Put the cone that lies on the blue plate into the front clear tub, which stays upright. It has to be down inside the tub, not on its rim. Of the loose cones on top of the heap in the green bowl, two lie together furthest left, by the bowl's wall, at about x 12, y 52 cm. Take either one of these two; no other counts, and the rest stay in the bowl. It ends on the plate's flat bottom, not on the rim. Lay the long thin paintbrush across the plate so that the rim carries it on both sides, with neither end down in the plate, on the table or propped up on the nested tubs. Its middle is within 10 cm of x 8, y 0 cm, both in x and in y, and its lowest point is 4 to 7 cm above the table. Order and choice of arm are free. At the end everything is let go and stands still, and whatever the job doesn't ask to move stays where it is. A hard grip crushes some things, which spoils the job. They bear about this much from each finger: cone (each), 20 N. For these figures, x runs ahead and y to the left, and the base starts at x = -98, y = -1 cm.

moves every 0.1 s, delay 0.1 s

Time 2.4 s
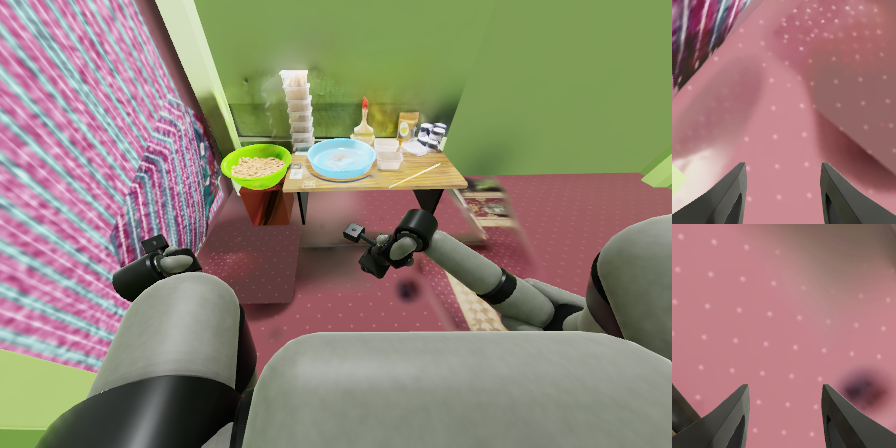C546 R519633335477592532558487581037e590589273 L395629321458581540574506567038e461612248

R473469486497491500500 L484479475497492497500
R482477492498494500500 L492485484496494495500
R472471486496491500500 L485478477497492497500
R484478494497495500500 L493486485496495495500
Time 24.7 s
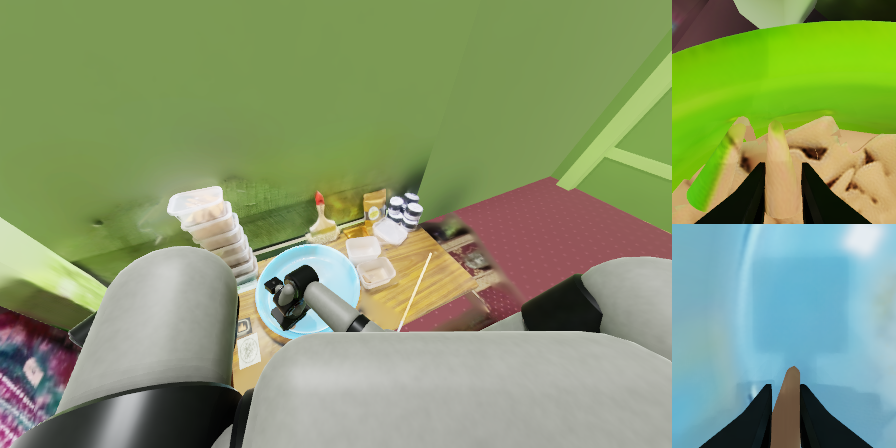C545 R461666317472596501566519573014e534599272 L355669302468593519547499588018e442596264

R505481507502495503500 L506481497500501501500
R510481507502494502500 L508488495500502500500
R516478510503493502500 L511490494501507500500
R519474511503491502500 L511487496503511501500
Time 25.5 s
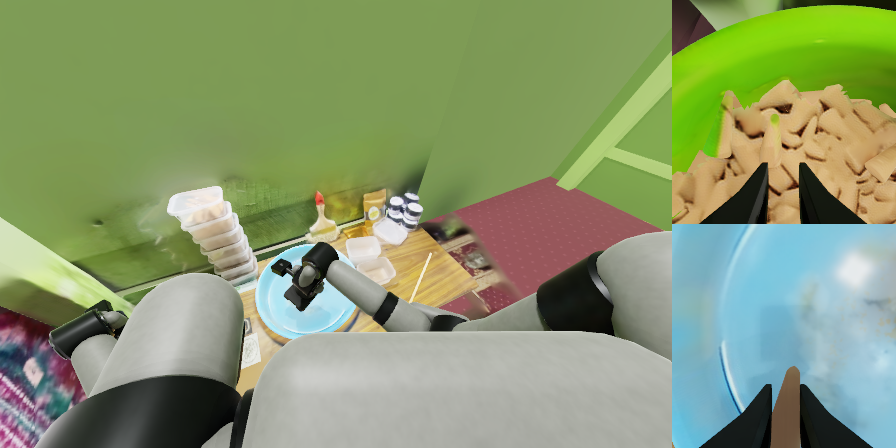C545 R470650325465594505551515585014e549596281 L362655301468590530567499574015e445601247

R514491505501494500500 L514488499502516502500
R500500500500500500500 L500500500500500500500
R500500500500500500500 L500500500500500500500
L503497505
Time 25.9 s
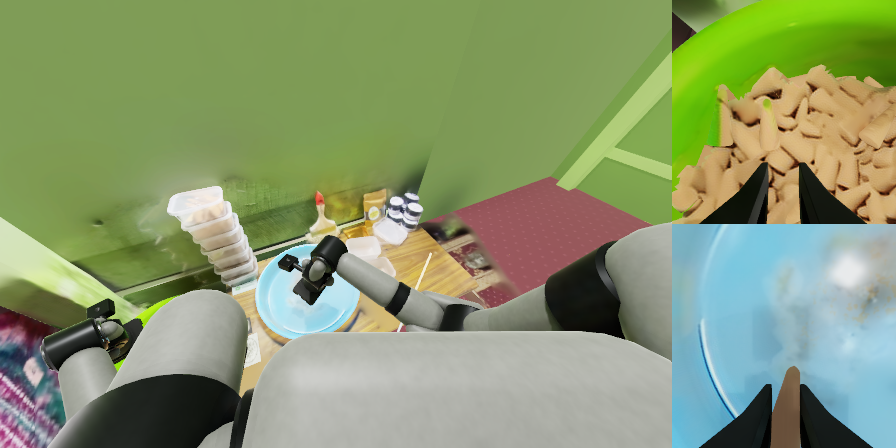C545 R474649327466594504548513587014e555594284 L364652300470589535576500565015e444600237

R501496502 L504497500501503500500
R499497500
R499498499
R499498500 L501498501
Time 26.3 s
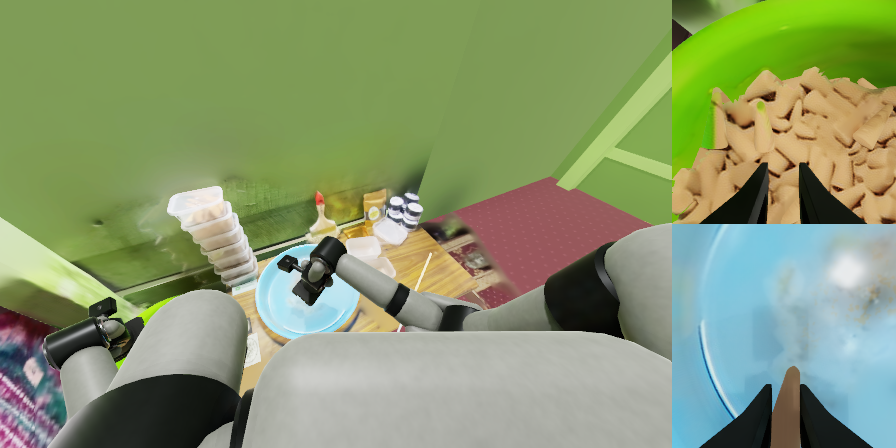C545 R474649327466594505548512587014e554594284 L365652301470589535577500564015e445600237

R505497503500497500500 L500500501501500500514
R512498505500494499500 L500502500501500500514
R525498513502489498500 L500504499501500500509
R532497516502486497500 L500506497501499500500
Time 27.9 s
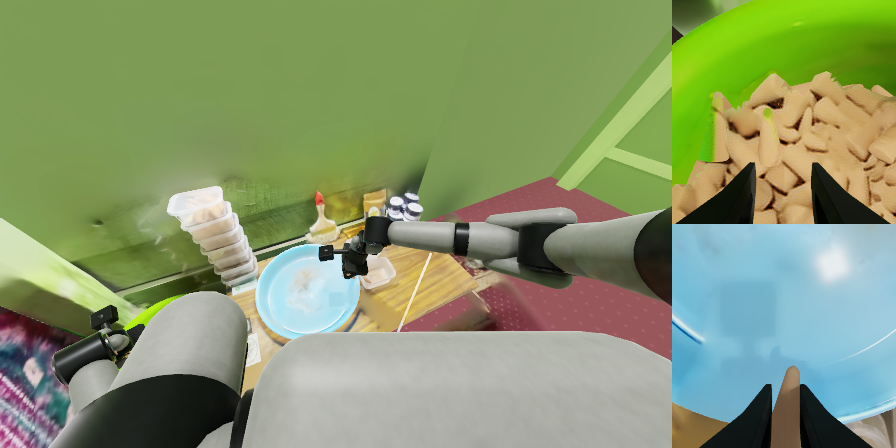C545 R507647345475597496494503600014e581558303 L363658300467585540576499565028e447602236

R530498515502490496500 L500505497
R532497518503490496500 L500505497500499501500
R530498515502487497500 L500505497
R527499513502490497500 L500505497
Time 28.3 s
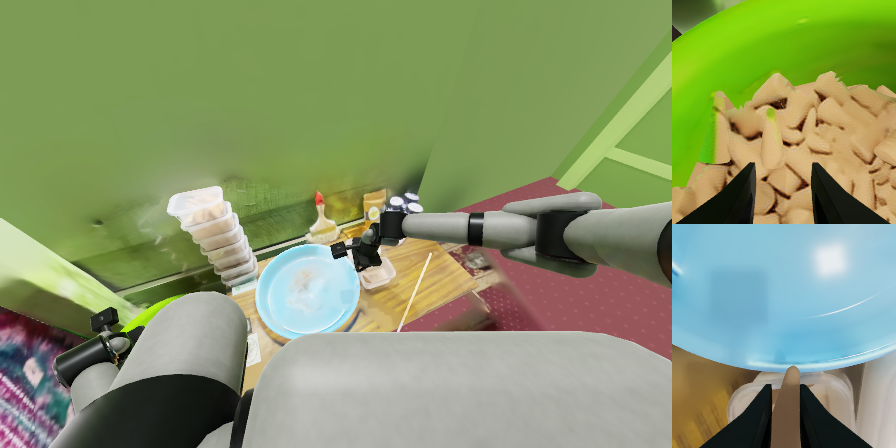C545 R517646350479598494477501597014e584552303 L362659300466585541576498565028e448602236

R525499512502493496500 L500505496500499500500
R519499508501493497500 L499504497
R517499508501493498500 L500503497
R514499507501496498500 L500502497
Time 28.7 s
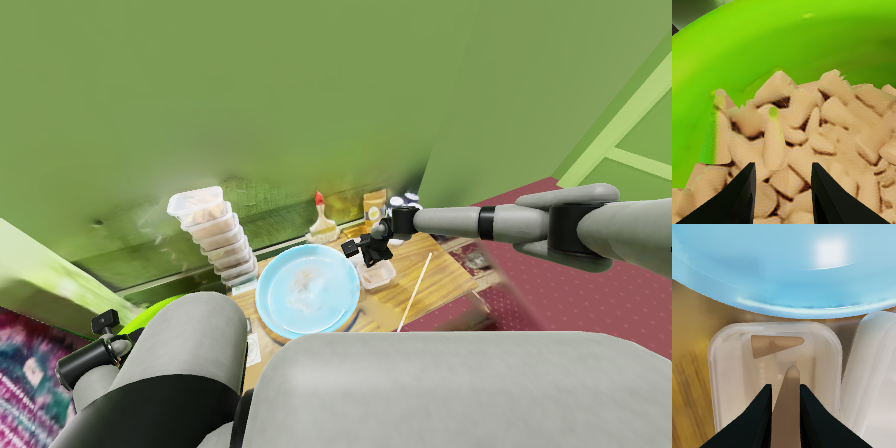C545 R525646354483598494466500594014e586549303 L362660299466584542576498565028e448602236

R513499506501497498500 L500502498
R510499505501496499500 L500502498
R511499505501497499500 L501502499
R512499505501498498500 L501502499
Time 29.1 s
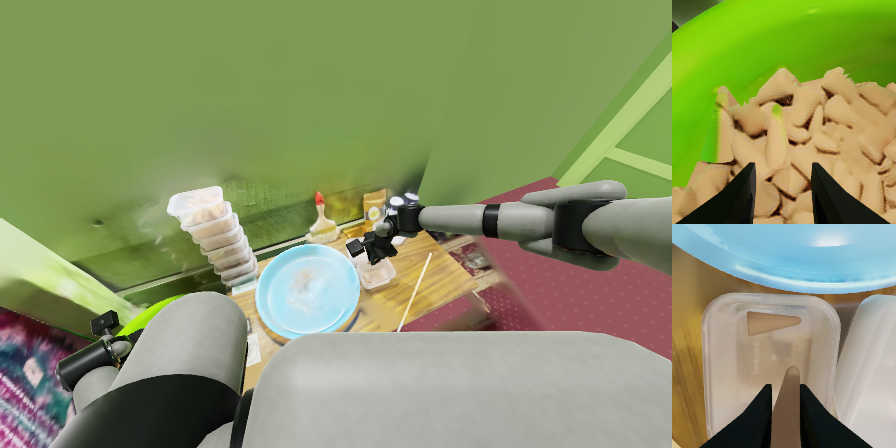C545 R529646356484599494461499592014e587548303 L362661299466584541576498566028e448602236

R509498505501498498500 L500502499500500501500
R508498505500497499500 L500502498
R509499505500497499500 L500502498
R507499504 L500501498
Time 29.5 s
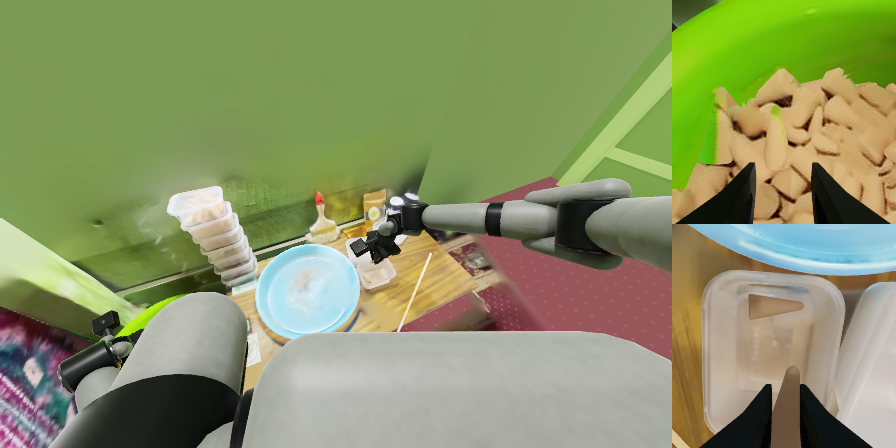C545 R531646357485599494458499591014e587547303 L362661299465584542576499565028e448602236

R504498503
R502497503
R502498503
R502498502
R502498502
R502498502
R501498502
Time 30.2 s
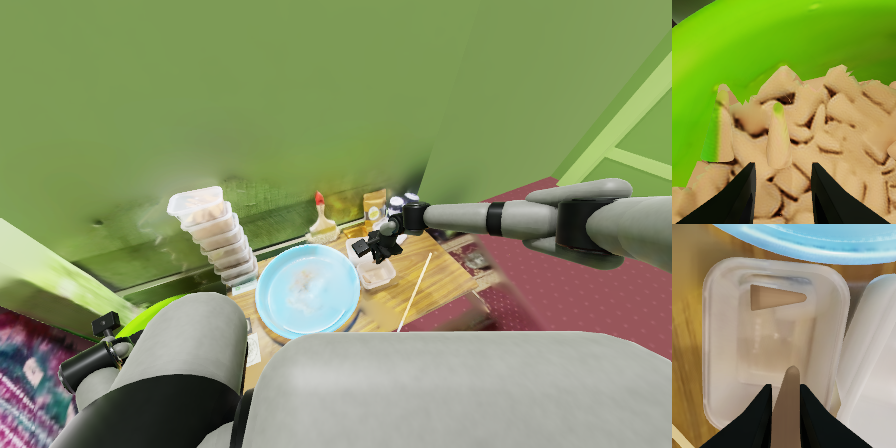C545 R533646358486599494456499590014e587547303 L362662298465584541576499566028e449602236

R501498502
hold
hold
hold
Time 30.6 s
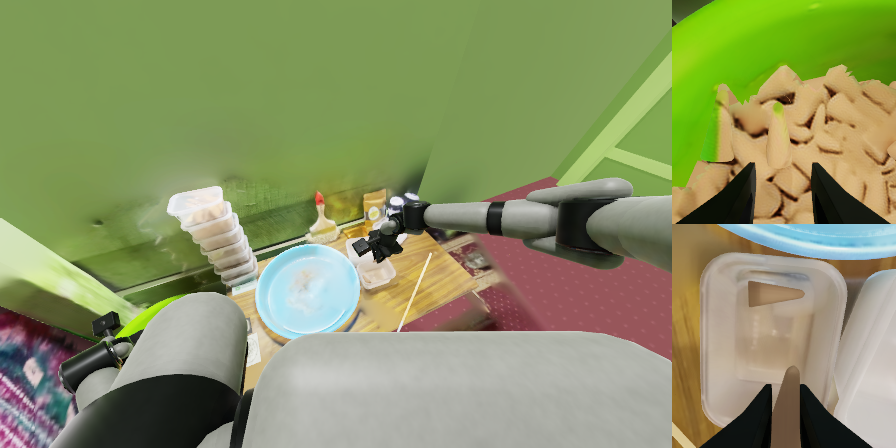C545 R533646358486599494456499590014e587547303 L362662298465584541576499566028e449602236

hold
R499504498501503498500 L499506501501499500500
R499509496502505497500 L497512501
R498515493502507496500 L497515501500498499500
R494518490502507496500 L496511505
R492519490501505497500 L495506508
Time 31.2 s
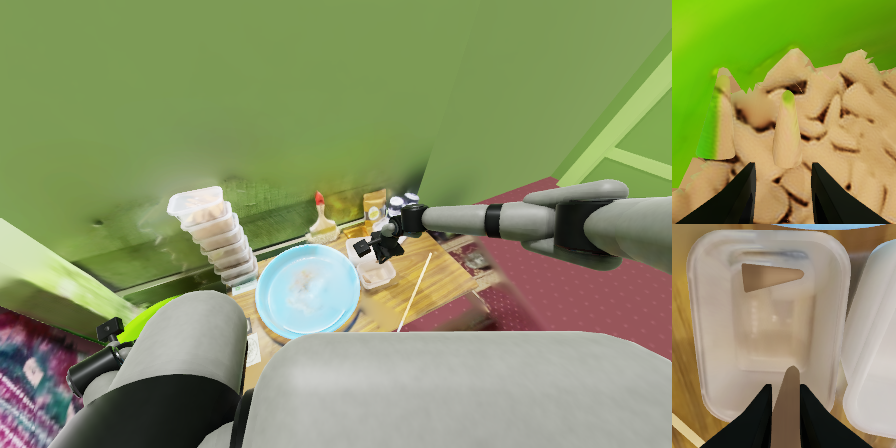C545 R536649358492600497464499593014e586548303 L361668297465584540574499567028e449603237

R492517492501502499500 L496505506
R495519495 L495503504
R499522496 L496502505
R497518495 L495499504
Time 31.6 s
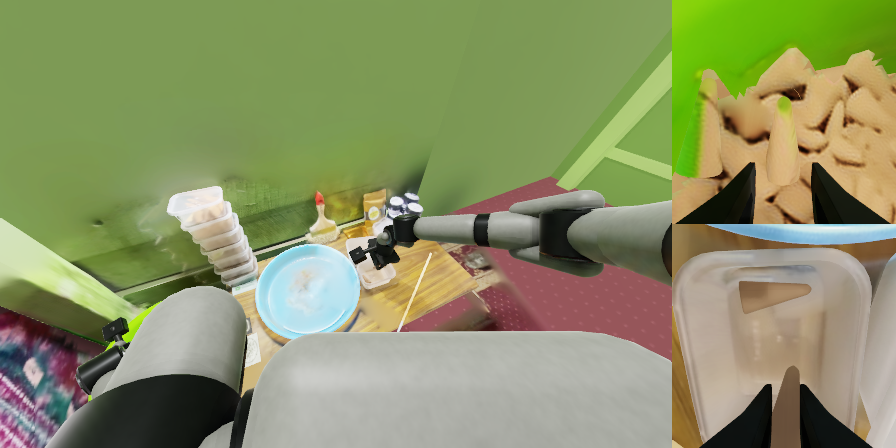C545 R535655357494600499468499595014e584552303 L361671299465584541574498567028e448602240

R494513497 L496499504
R493511499 L496499503
R495510500 L497499504
R495510498 L497499503
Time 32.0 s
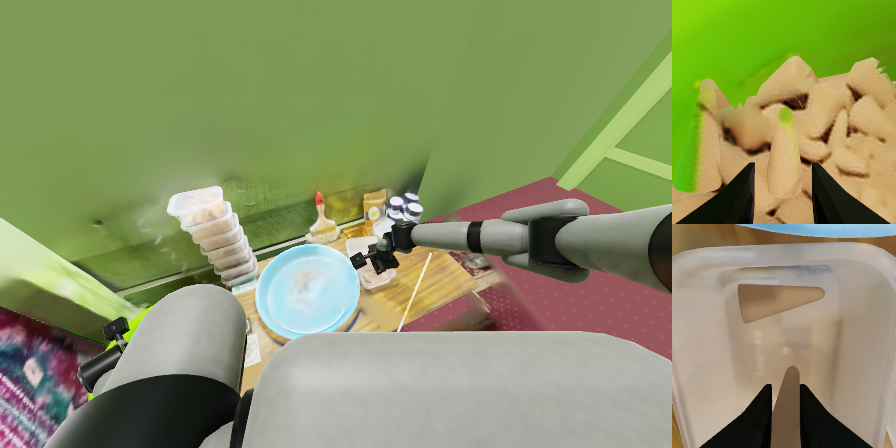C545 R535661356495600498468500595014e582556303 L360672299465584541574498567028e447602241

R494507499 L498500503
R494507499 L498501503
R494507500 L499503503
R495507500 L499503502
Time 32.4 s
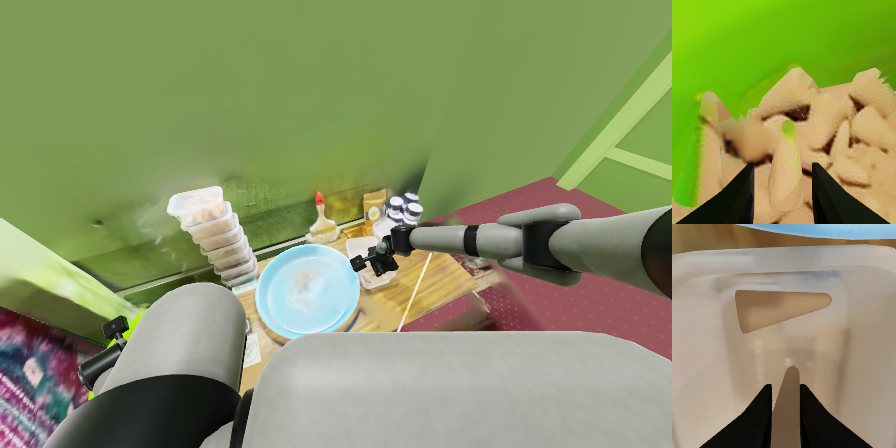C545 R535663356495600498468500595014e581557303 L359672300464584541574499567028e446602242

R495505499501500501512 L500502501499499500495
R495502499501500501512 L501500501499500500495
R495500500501500501509 L501500500500500499495
R495500500 L501499501500500499495
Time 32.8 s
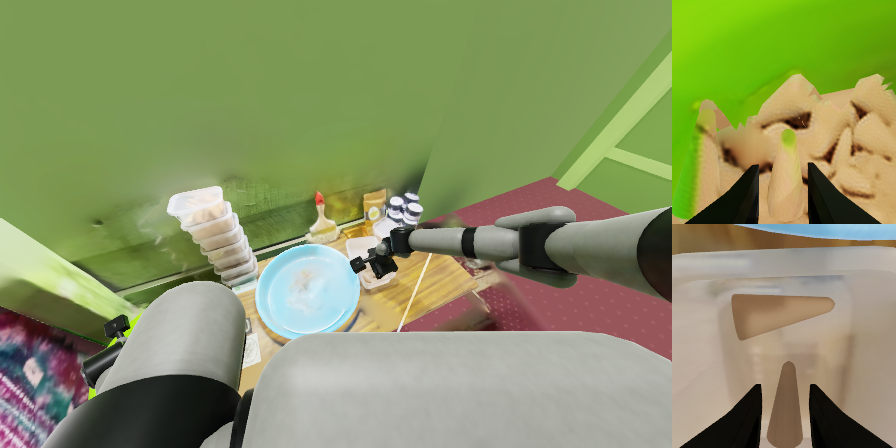C545 R535665356495600498468500595025e580559303 L358673301463584541574500567023e446602243

R495500500 L500498501501500499495
R496500499 L500499501500500500495
L500499501500500500495
hold
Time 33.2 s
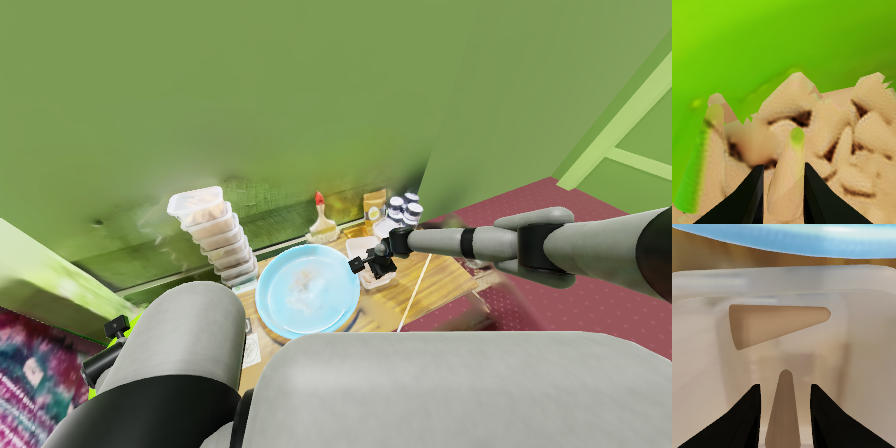C545 R534665356494600499468499595025e580559303 L358673301464584540574500567019e446602243

hold
L500498500500500500507
hold
hold
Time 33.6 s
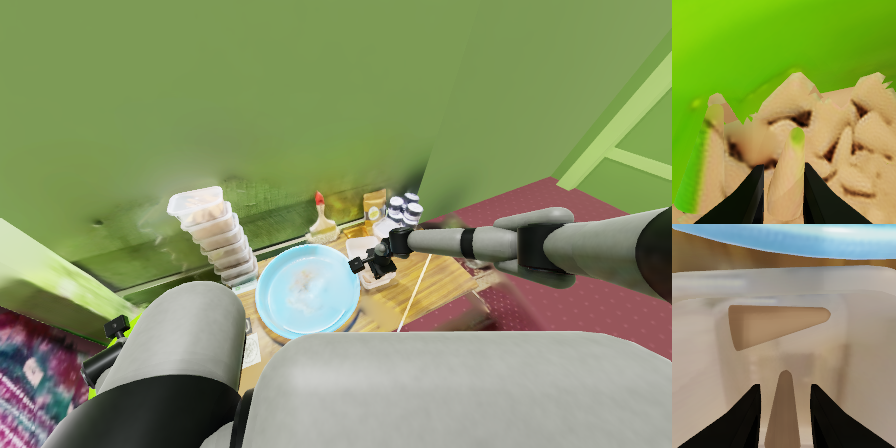C545 R534665356494600499468499595025e580559303 L358673301464584540574499567018e446602243

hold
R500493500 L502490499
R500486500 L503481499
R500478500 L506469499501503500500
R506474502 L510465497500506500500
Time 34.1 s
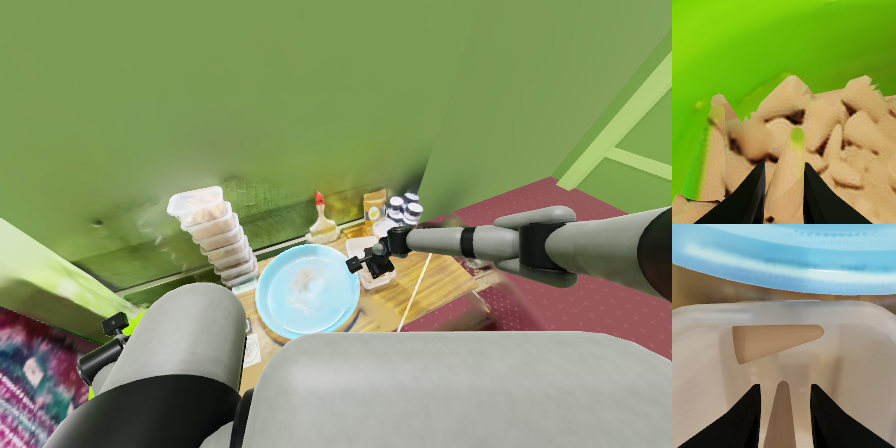C545 R531663355492600499467498594025e581558303 L360668301464584540574500567018e446602241

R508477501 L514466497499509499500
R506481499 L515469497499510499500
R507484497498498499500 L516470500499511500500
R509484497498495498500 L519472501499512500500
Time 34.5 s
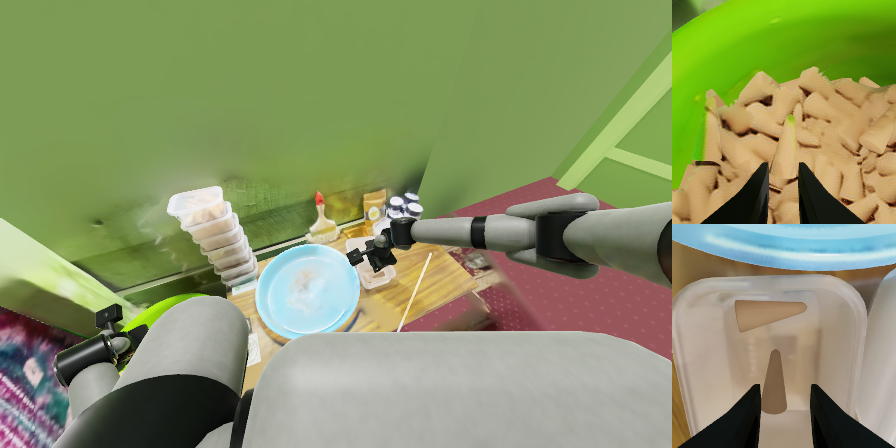C545 R532655356492600501467497594025e584552303 L365656301470585543582499558015e447601233

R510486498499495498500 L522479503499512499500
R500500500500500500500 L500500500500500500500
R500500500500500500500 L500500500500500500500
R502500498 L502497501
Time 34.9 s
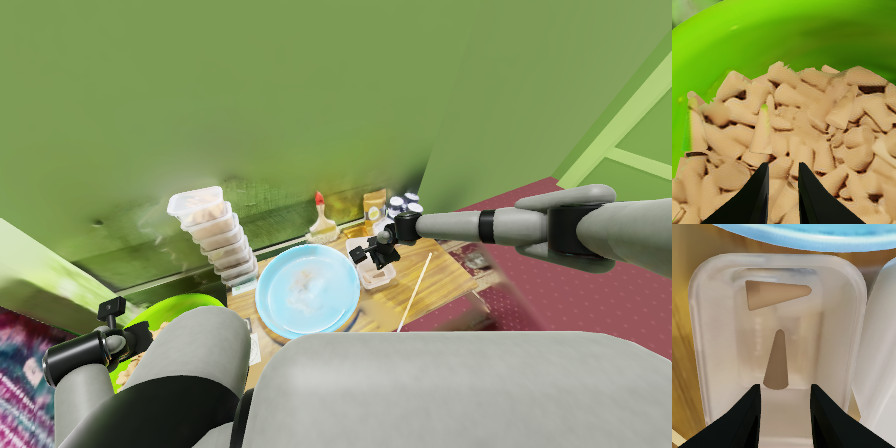C545 R534651357494600500463497593025e585549303 L370650301475586545587500549015e445599227

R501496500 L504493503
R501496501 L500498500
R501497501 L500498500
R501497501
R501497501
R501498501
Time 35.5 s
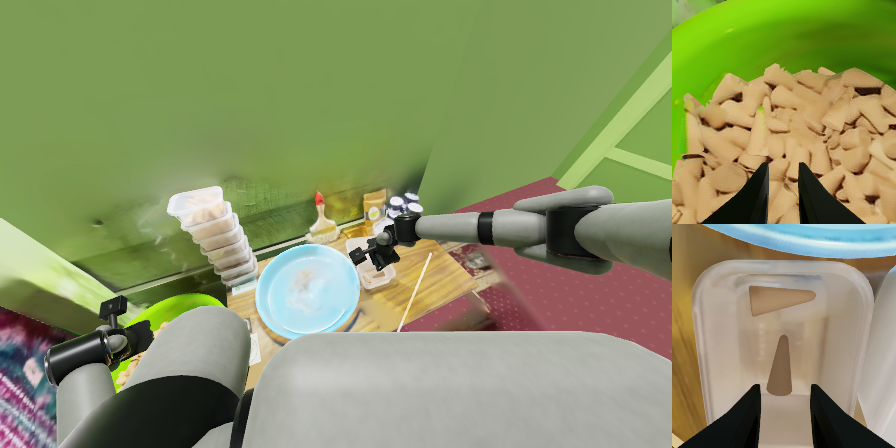C545 R533652356493600500463498593025e585550303 L371650302475586545587500549015e446599227

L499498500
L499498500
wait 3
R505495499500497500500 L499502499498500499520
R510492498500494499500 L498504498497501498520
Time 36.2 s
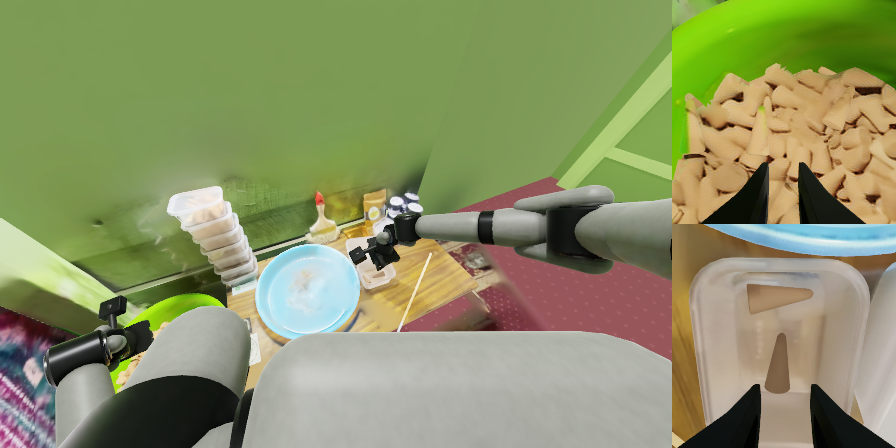C545 R533651356493600500462497593025e586549303 L370650302475586545587500549019e445599227

R521490497501490498507 L497510496494502497512
R528491495500487498507 L498514495492502496500
R530496494500487498505 L496515495490502495500
R529500495500489498500 L493513495490502495500
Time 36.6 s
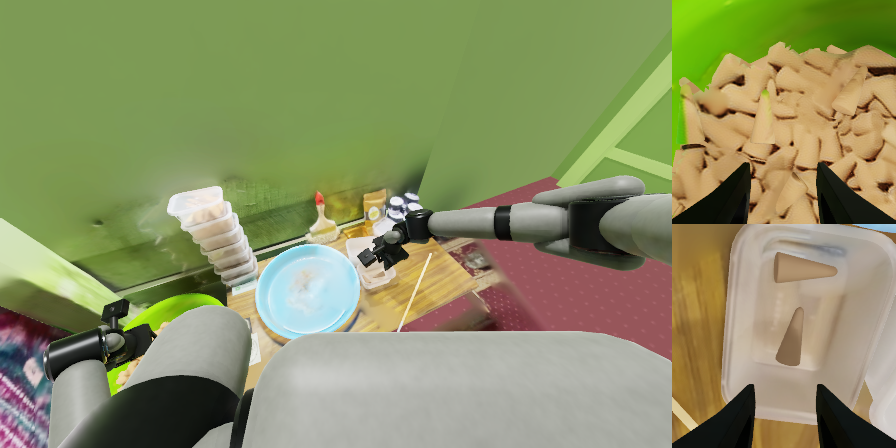C545 R538649355494600500451497587031e589545302 L370654300480590540588499547034e442597228

R528505494500488498500 L494511497491503496500
R530507493500487498500 L495510498492502497500
R535509494501486498500 L496509498493502498500
R534508495501487499500 L497507499494501498500
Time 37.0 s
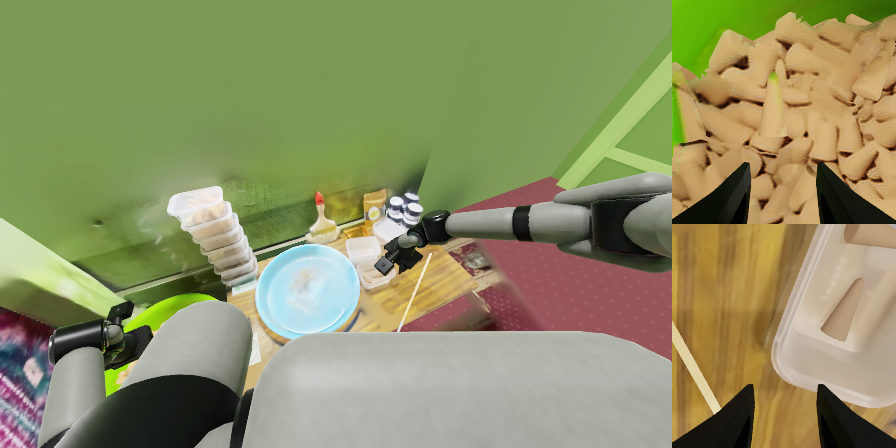C545 R550651352497600499433499574032e593542299 L368660298487595528589499545034e434593232

R525505497501491499500 L498503500496501499500
R519504497501493499500 L498504501
R516504496501492500500 L498506500
R516504497500493500500 L499508499
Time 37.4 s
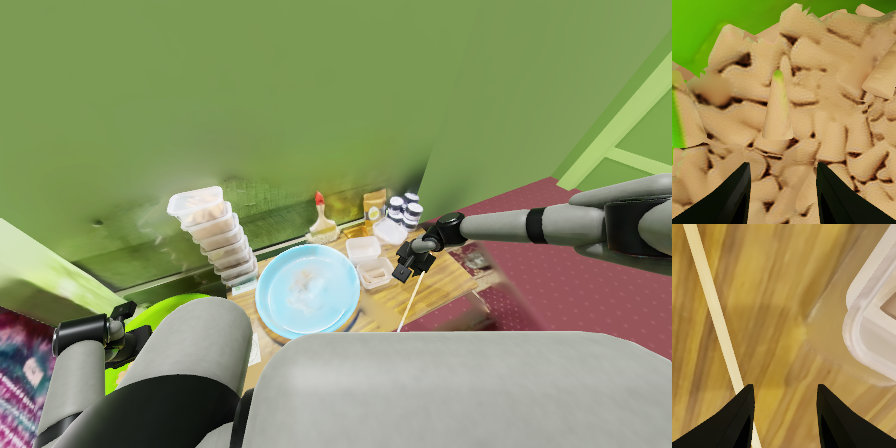C545 R559653351498600500423499564032e595541297 L367663298489597524590499544034e431592234

R514503498500496499500 L499505500
R510503498500497500500 L499505501
R507503497500496500500 L499506502
R509503497500496500500 L499507502
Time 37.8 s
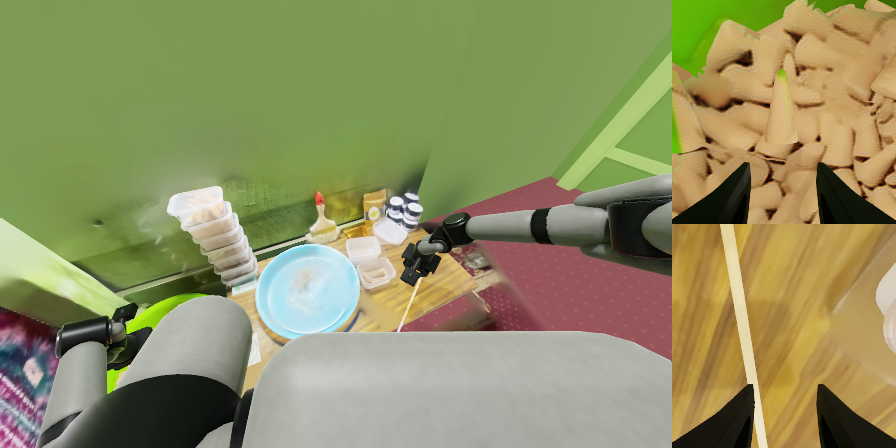C545 R564654350499600500419499559032e596541297 L367665298490597524590499544034e431592235

R509502497500497500500 L499506502
R507502497 L499505501
R507502497500498500500 L499505500
R507502497500497500500 L499506501
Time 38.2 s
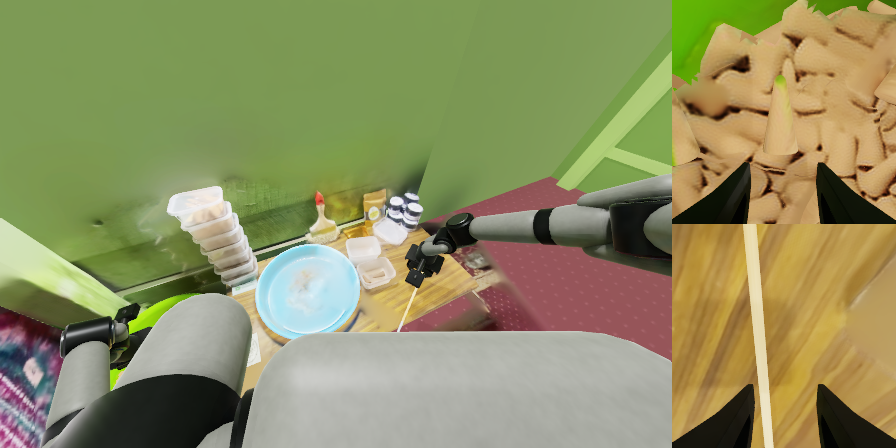C545 R566655350499600501417499555032e596541297 L366667298490597524590499544034e431592236

R506502498 L500505501
R504501498 L500502501
R502500498
R501500498
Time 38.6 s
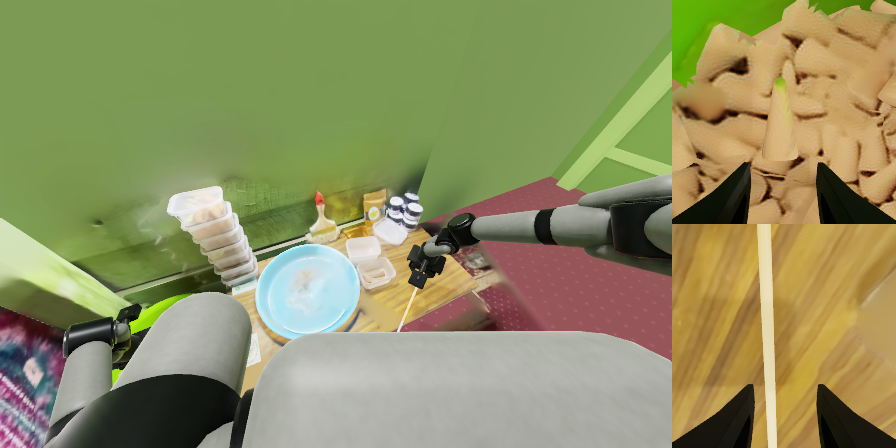C545 R568655350500600501416500554032e596541297 L366668298490597524590499544034e431592237

R501500498
R500501498
hold
hold
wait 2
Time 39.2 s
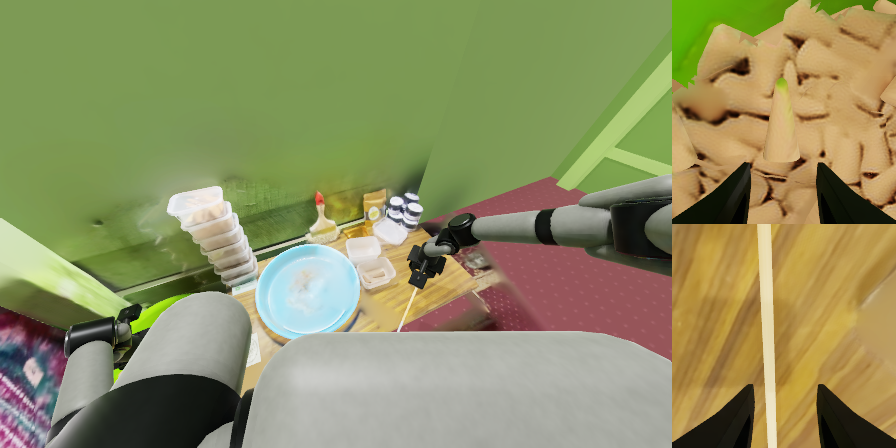C545 R568655350499600501415499553032e596541296 L366668298489597523590499544034e431592237

hold
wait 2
L500501500500503499500
L499503502500505500500
L499504502499508500500
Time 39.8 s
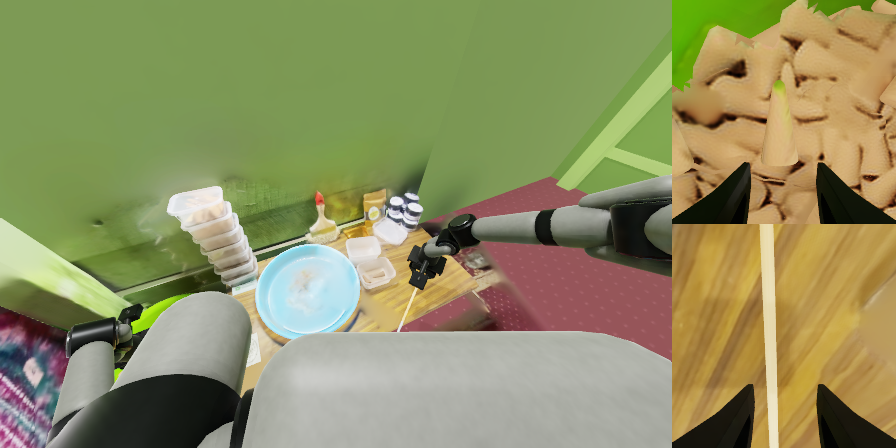C545 R568655349500600501416499554032e596541296 L366669299490597524591499542034e431592237

L497503503499509500500
L498501501500506499500
L498501499500505499500
L499502500500506500500
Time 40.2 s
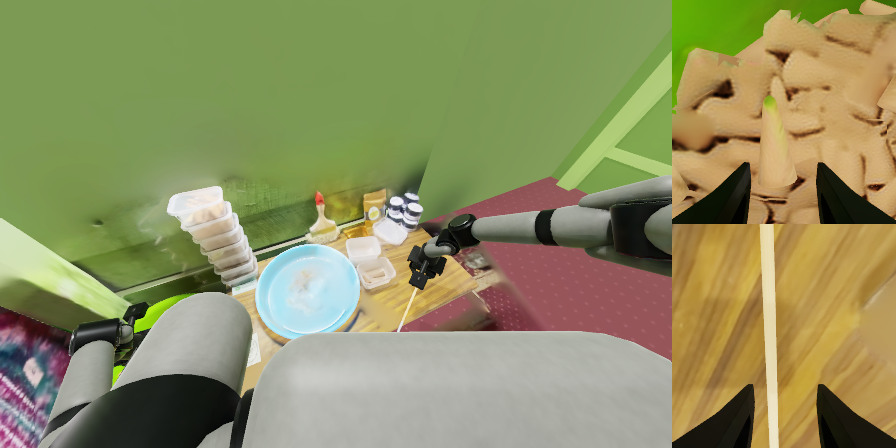C545 R568655349500600501416499554032e596541296 L366671300492597525594499534034e429591238

L499502500499505500500
L500501500499503499500
L499499500500502499495
L499498500500501500495
